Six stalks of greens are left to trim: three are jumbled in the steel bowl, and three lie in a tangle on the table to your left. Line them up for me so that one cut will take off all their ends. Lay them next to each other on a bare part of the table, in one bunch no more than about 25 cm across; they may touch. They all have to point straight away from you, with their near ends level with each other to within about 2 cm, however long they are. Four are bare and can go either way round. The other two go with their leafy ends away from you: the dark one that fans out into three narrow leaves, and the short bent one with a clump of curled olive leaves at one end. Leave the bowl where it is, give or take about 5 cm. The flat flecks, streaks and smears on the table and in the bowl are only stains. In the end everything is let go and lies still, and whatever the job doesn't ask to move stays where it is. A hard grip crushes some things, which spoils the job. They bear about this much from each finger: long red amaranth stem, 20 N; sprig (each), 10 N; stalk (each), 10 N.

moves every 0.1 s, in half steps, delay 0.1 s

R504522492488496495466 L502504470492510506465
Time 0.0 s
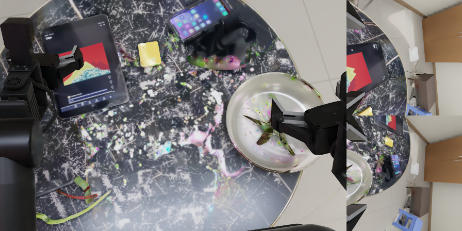C573 R555657309478558579596500526107e584652198 L437691347500558581600501499107e440655218

R511544487475494490466 L506510440483520511465
R512532495481496491473 L501510446485518511474
R516530497481496489492 L501510444485518511493e440488472
R521546489473494486500e606472572 L504512432483522513500e430482470
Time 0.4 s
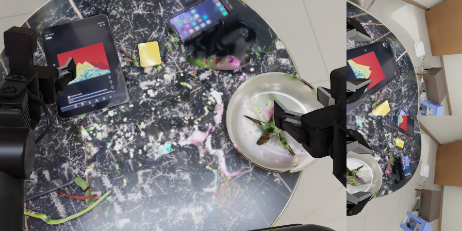C573 R554665306478569569595500531073e590651205 L438692336507567574599506486073e432653214

R529542492473496486500e604466570 L497510444487518513500
R535548488469496486500e598462574 L503512442485520511500
R537554488465494484500e584460577 L506512432481524511500
R529546492473494486500e565464560 L501510446485518509500
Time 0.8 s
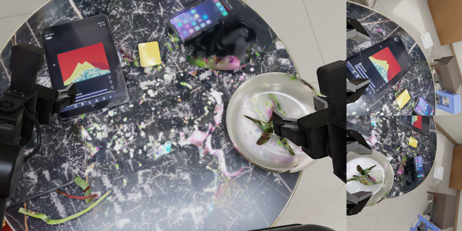C573 R557672304481580557594498534073e602647214 L439694325511574566595511472073e423651210

R520540495477494489500 L501510444485518511500
R511546487473492488500 L506512430481522513500
R510540493479494491500e547458545 L503510444485518511500
R510538493479496491500e549452547 L503510444485520509500
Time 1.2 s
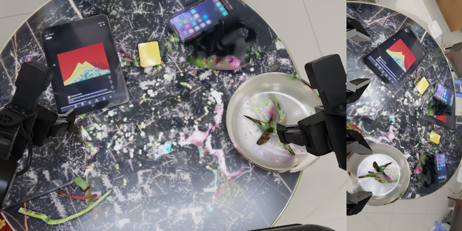C573 R560681301485591540592498539073e612641225 L439696313513582556590514458073e414646207

R517546485475492486500 L504512432481524511500
R515540491479494489500 L499510444485518511500
R513538491479494491500e521464551 L503508444485518511500
R513544489475492488500e518460561 L506510432483522513500
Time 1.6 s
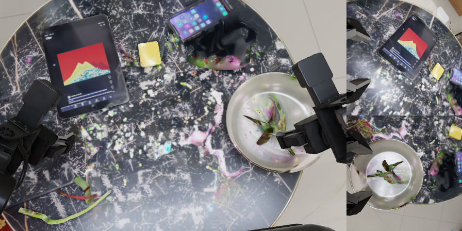C573 R562691298490597521590500543073e618634236 L440698300514589543581514443073e405640206

R516536493481494489500 L503508448487518511500
R512536493481494491500 L501508448485520509500
R513544487473494488500e487482557 L502508436481524511500
R508536492479494491500e491478554 L499506448487518511500
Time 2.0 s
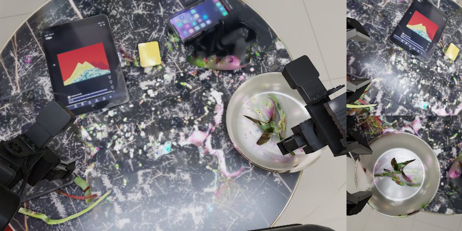C573 R565700295497600503588501548073e619629244 L441700287513595530570512430073e399634206

R508514502492498494500 L501506448487518511500
R504502504 L502508434483522513500
L501506448485518511500
Re513476511 L501506452487518509500
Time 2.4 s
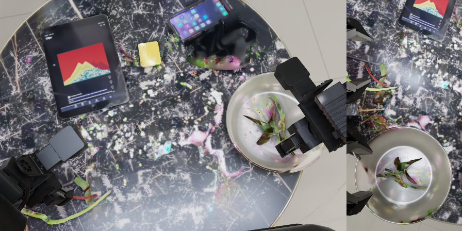C573 R566701295500600500587501549073e618627250 L442702276509598519561510421073e394629208

Re517470513 L501506448487520509500
R506498502 L499506448485518511500e482472525
L500502474492510508500e489482521
L497498488496510506500
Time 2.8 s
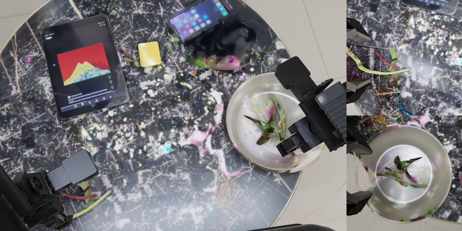C573 R566701295500600500588500548073e620624251 L443704266505600508550505413073e391625212

L499500478494510506500
Re511476511 L500502474494510506500
Re511474513 L499500482496508504500
R504498502 L497500486496506504500
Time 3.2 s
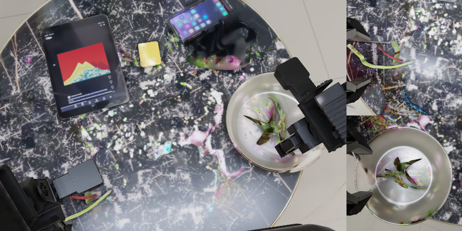C573 R566701295500600499588501548073e620623252 L443704262502600504544503410073e391623214

L499500488
L499500488498504502500
L499502486496504502500
L499502488496506504500
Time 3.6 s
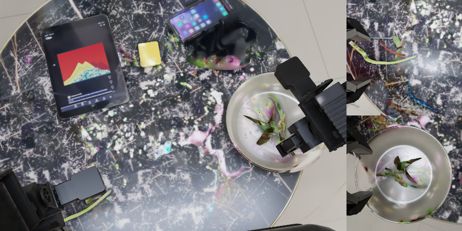C573 R566701295500600500587500548073e621621252 L443704259501600502541501409073e390622215

Re508482508 L498500494
Re508484508
R504498502
hold
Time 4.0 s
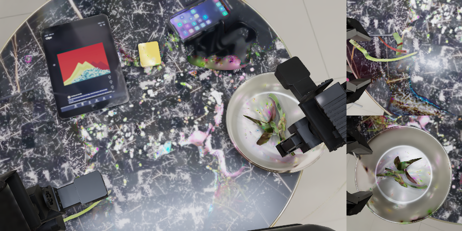C573 R566701295500600500588500548073e622619253 L444705257500600500539500408073e390622217

hold
hold
hold
hold
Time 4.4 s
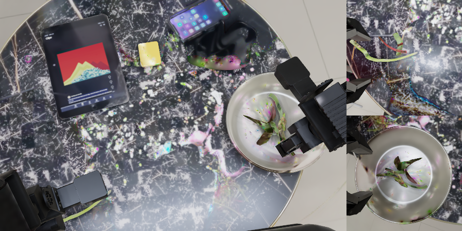C573 R566701295500600500587500548073e622619253 L443704257500600500539500408073e390621217

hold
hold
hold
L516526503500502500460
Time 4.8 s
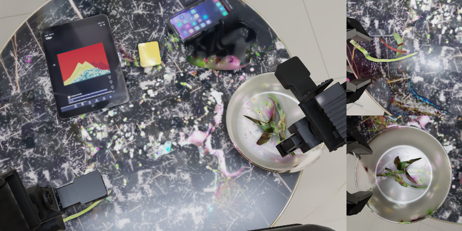C573 R566701295500600500588500548073e622619254 L443704257500600500539500408073e391622217

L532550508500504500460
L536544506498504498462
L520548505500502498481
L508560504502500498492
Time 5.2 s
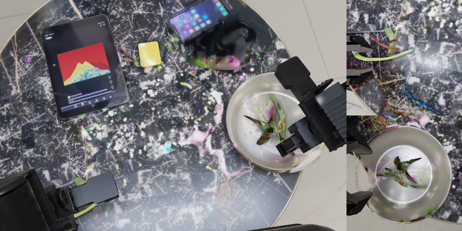C573 R566701295500600500588500548073e622619254 L447714260500600501538501407025e394626219

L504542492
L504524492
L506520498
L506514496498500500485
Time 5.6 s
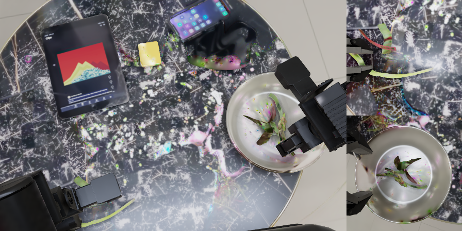C573 R566701295500600500588500548073e622619254 L447720259500600501538501408024e395628219

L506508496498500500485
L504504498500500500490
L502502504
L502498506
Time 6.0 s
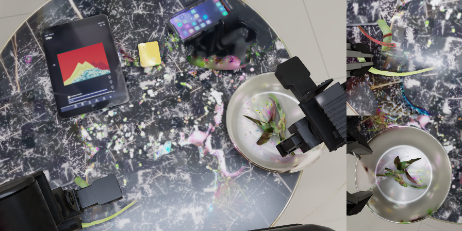C573 R566701295500600500588500548073e622619254 L448720257500600499538499408009e396629219

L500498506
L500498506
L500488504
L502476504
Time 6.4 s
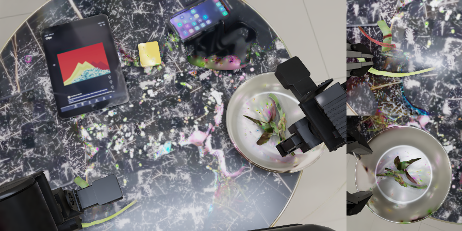C573 R566701295500600500588500548073e622619254 L447719258499600500538500408008e395628219

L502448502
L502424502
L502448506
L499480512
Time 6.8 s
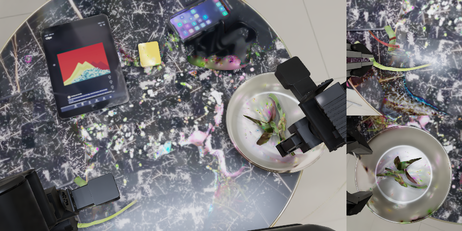C573 R566701295500600500588500548073e622619254 L448709257500600500538500408008e393625220

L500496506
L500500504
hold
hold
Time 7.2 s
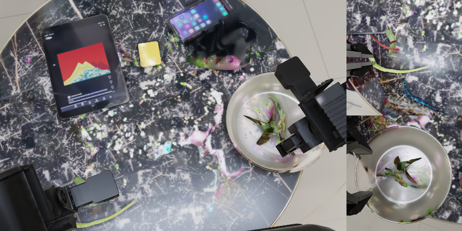C573 R566701295500600500588500548073e622619254 L447708258500600500538500408008e393624221

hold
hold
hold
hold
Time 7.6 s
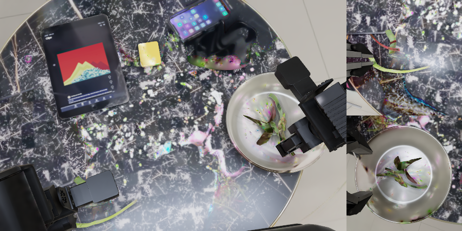C573 R566701295500600500588500548073e622619254 L447708258500600500538500408008e393624222

L530504494500508500516
L559510487500514500516
L548504501502512500510
L542514508504510500500
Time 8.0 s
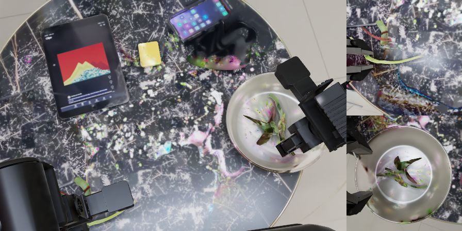C573 R566701295500600500588500548073e622619254 L455710256500600500532500405023e396625229

L548530497502510500500
L537546490498508498500
L514552497
L498540498
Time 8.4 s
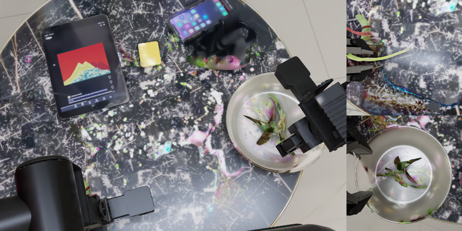C573 R566701295500600500588500548073e622619254 L461718256500600501528501404023e401628233

L500524496
L502510500500500500486e503494514
L502504500500500500486e501492514
L500500508502500500491
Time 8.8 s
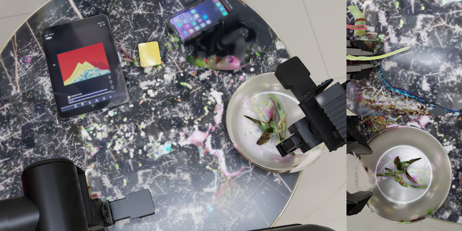C573 R566701295500600500588500548073e622619254 L461721255500600500528500404011e401628234

hold
hold
hold
L500488500
L500476500
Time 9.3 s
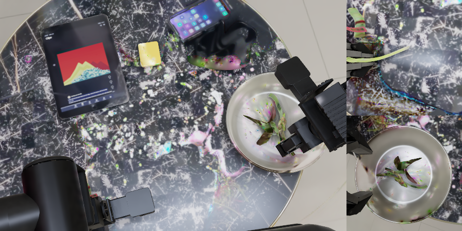C573 R566701295500600500588500548073e622619254 L462720255500600500527500404010e401627235

L498448502
L498426502
L500452504e491482512
L497484512
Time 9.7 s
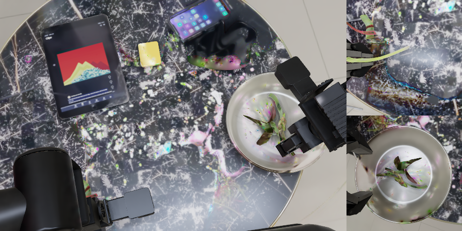C573 R566701295500600500588500548073e622619254 L462711254500600500527500404010e400626235

L496498504
hold
hold
hold
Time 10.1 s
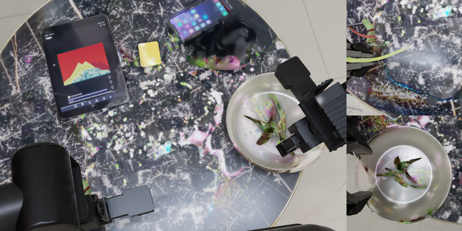C573 R566701295500600500588500548073e622619254 L462710255500600501528501404010e400625236

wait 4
L505500512500484500500
L512500527500468500500
L518502539500462500500
L518504537498462500500
L520504535500462498500
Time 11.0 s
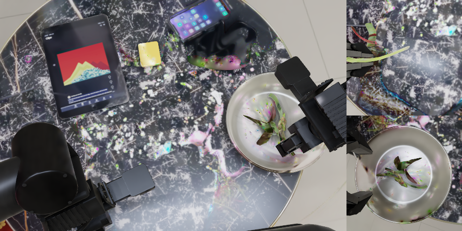C573 R566701295500600500588500548073e622619254 L463709261499600501547501412010e403628236

L520504533500462498500e509498517
L518504531498460498500e502484526
L510500541502462502500
L510500541502464502500
